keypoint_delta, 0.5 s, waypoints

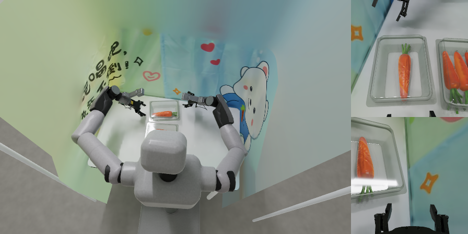R 83 1188 798, -59 64 49, 22 -45 86, 70. L -203 1210 725, 63 78 2, 4 0 -100, 70. Camera 1319, 1 87 48, 100 -1 0

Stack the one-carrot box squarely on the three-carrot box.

R500529496501499500501500501 L499528499501499500500499500
